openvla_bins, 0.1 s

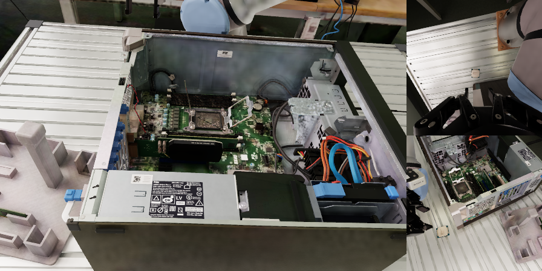R -131 -270 669, -12 86 49, 98 17 -5, 57. Camera 492, 8 -67 -73

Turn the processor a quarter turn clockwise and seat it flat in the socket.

128 131 132 128 128 128 164
